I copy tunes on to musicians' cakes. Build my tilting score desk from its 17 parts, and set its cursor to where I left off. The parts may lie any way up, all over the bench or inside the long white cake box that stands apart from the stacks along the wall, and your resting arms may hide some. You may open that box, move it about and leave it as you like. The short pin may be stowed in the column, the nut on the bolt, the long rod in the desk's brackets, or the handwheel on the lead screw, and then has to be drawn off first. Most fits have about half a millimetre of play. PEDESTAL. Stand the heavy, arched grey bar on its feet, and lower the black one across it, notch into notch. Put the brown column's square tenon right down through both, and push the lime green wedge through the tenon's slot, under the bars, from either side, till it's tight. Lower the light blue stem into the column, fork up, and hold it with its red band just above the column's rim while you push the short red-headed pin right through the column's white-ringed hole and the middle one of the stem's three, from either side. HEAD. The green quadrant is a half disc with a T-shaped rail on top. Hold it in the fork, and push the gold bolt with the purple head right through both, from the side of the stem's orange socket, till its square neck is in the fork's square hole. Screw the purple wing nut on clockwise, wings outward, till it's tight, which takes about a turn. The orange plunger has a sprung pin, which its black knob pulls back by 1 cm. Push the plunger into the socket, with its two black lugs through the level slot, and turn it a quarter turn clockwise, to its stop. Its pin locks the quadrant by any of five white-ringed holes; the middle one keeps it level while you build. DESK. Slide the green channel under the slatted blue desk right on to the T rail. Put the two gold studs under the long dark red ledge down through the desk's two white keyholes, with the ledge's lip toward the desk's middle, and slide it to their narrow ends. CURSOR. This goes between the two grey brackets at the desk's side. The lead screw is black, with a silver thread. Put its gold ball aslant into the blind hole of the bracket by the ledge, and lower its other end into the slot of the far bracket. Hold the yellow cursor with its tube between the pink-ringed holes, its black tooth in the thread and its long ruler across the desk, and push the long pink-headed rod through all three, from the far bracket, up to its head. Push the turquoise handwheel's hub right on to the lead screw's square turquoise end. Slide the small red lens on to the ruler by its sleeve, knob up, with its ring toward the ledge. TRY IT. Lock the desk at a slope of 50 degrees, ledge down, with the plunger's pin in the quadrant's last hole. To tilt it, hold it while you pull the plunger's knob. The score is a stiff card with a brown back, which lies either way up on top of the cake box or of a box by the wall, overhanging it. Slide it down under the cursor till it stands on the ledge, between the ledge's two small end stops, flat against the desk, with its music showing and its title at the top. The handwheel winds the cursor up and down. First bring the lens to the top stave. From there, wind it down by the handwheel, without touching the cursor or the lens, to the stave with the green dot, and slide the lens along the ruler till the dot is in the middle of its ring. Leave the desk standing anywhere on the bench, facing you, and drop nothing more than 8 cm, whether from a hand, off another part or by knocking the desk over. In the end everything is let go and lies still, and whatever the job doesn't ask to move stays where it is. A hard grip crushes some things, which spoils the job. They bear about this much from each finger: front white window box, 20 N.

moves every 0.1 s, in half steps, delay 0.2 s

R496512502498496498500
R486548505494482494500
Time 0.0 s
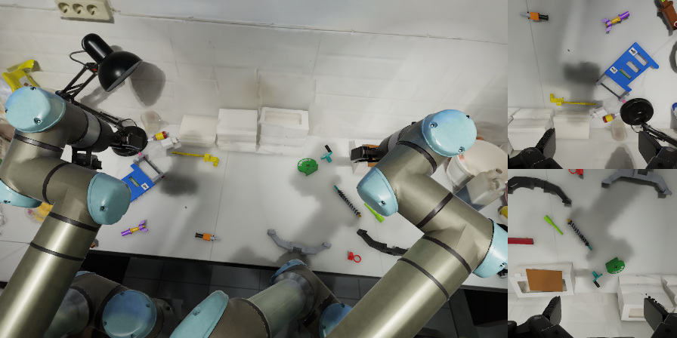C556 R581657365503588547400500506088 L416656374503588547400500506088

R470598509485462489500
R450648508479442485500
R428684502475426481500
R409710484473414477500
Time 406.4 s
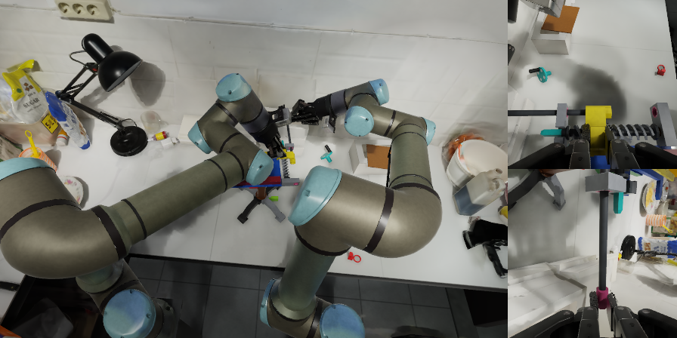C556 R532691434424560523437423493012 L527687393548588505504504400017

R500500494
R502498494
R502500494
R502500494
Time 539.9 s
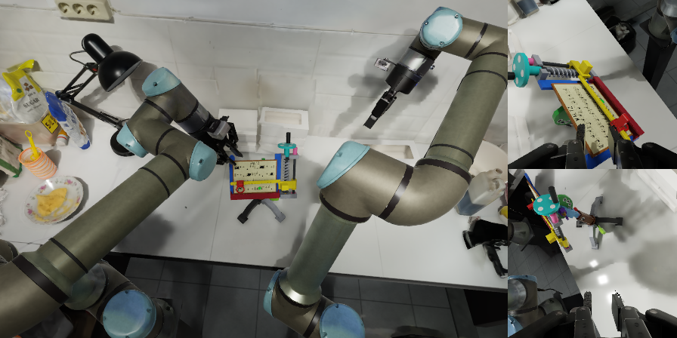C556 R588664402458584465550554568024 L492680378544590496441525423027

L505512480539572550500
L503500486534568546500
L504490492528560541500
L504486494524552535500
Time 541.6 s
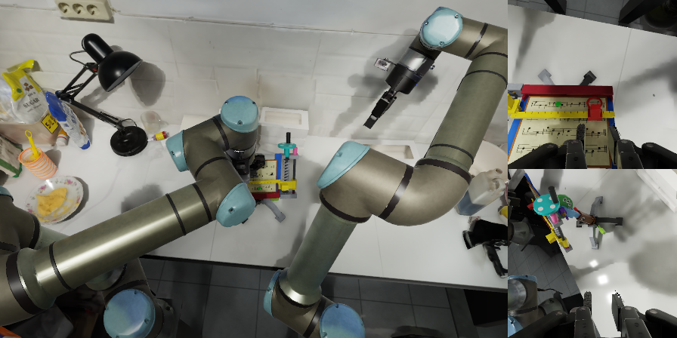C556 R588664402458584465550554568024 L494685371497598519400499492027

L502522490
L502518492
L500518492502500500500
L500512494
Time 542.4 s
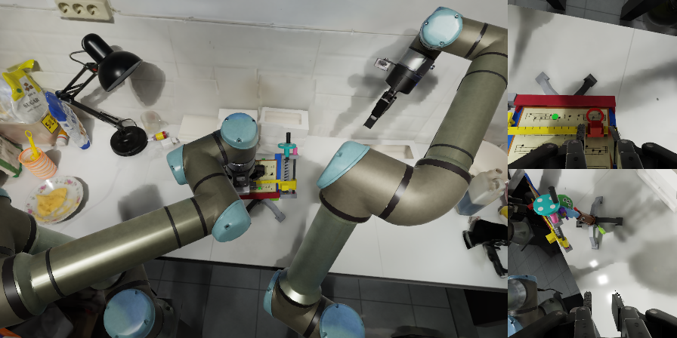C556 R588664402458584465550554568024 L494691369498598521400499492027

L500514502
L498512504
L498510504
L498508502
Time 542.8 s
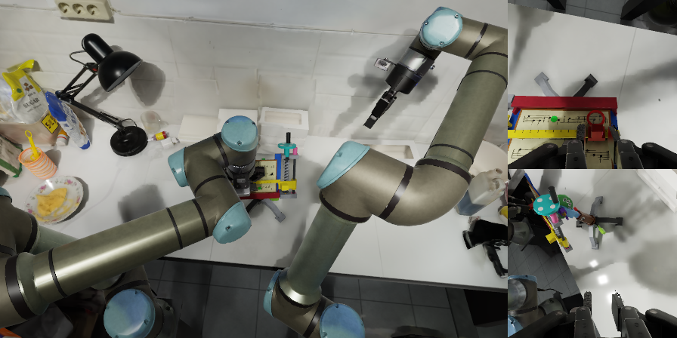C556 R588664402458584465550554568024 L494693369498598521400499492027

L500508502
L500508502
L500508502
L500508500
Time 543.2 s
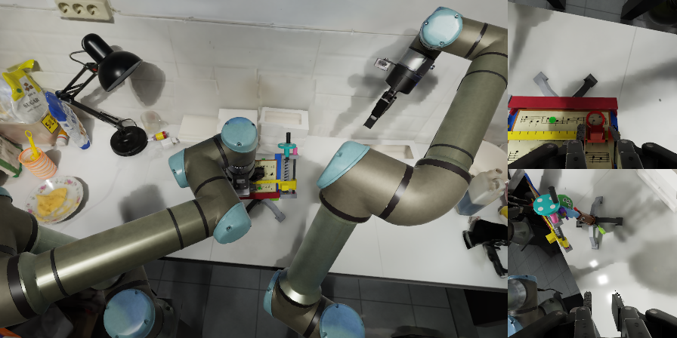C556 R588664402458584465550554568024 L494695369498598521400499492027

L500508500
L500506502
L500506502
L498506502
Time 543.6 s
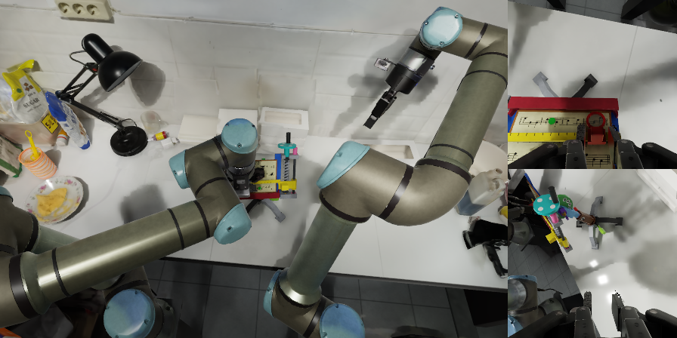C556 R588664402458584465550554568024 L494696369498598521400499492027

L498508502
L500508502
L500508502
L500506500
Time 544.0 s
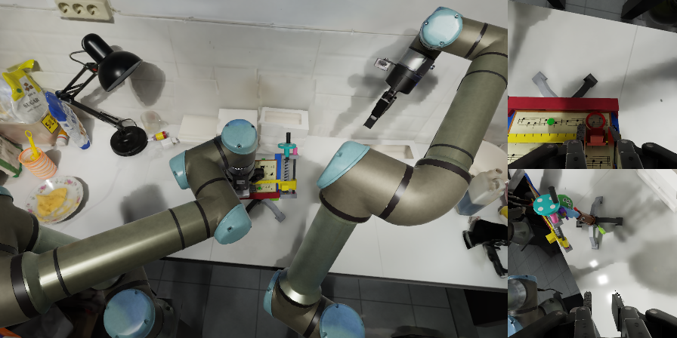C556 R588664402458584465550554568024 L494697370498598522400499492027

L500504500
hold
L500502500500500500473
L500500500500500500473
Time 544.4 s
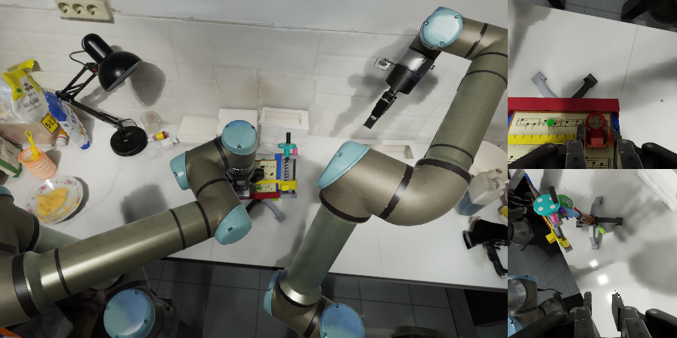C556 R588664402458584465550554568024 L494697370497598521400499492027

L500500500500500500474
L500500500500500500486
L500500500500500500486
L500500500500500500486
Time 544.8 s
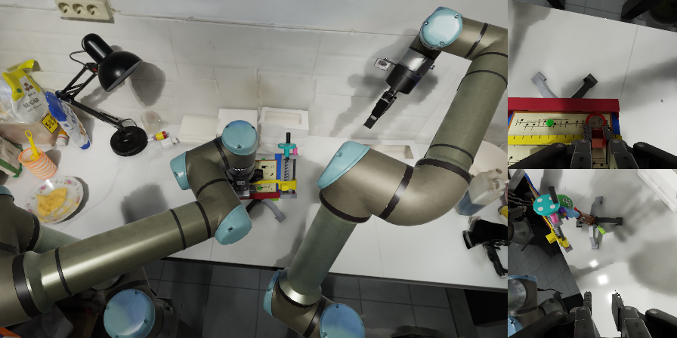C556 R588664402458584465550553568024 L494698370497598521400499492014

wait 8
L510500502
L518500501
L526500503
L524500503
L526500503
L524500503
L518500501
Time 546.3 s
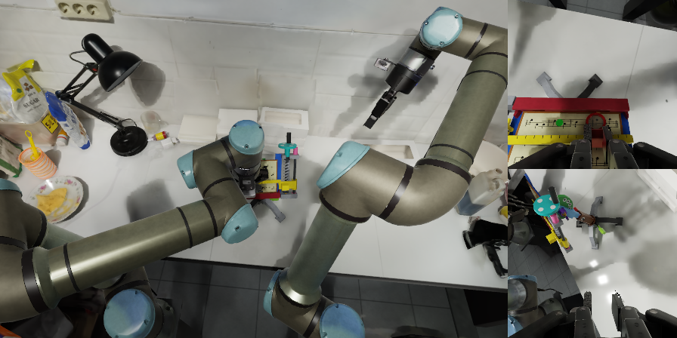C556 R588664402458584465550553568024 L498698370497598521400499492014

L514500501
L516498501
L516498501
L516500501
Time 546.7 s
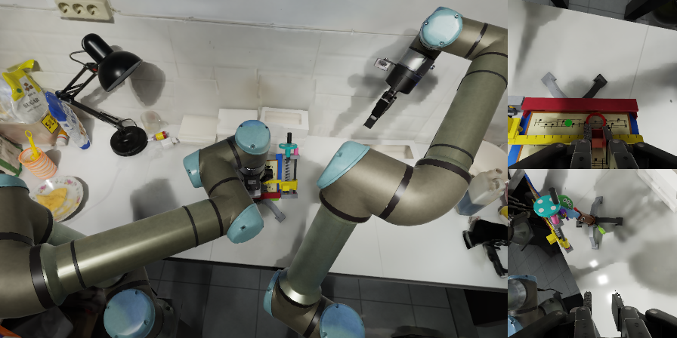C556 R588664402458584465550553568024 L501698370497598521400499492014

L514500501
L514500501
L512500501
L510500502
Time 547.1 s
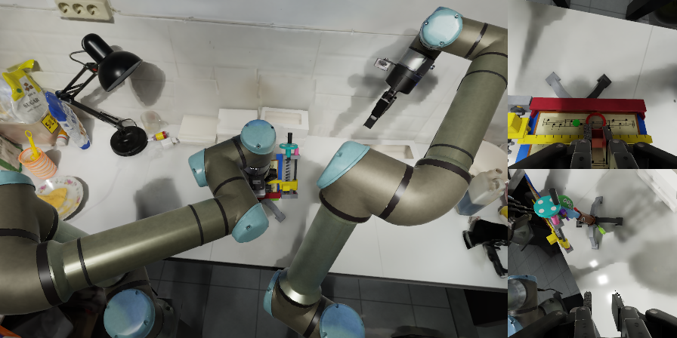C556 R588664402458584465550553568024 L504698371497598521400499492014

L512500501
L510500502
L508500502
L508498502
